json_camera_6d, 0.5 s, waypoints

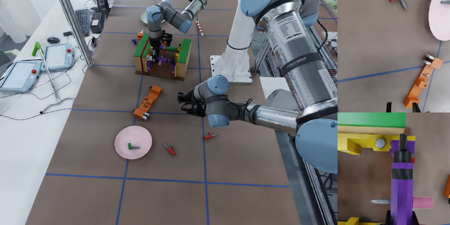R -76 -344 1338, 3 59 80, -20 79 -58, 31. L 75 -53 1061, -37 17 91, -92 -21 -33, 35. Camera 1026, 0 -58 -82
{"right": {"position": [-0.076, -0.344, 1.338], "rotation": [0.979, 0.145, -0.144, -0.202, 0.791, -0.578], "gripper": 0.031}, "left": {"position": [0.075, -0.053, 1.061], "rotation": [-0.132, 0.964, -0.230, -0.920, -0.206, -0.334], "gripper": 0.035}}

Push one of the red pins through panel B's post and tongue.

{"right": {"position": [-0.076, -0.344, 1.338], "rotation": [0.979, 0.144, -0.145, -0.202, 0.791, -0.578], "gripper": 0.000}, "left": {"position": [0.148, 0.033, 1.060], "rotation": [-0.613, 0.708, -0.349, -0.779, -0.615, 0.121], "gripper": 0.035}}
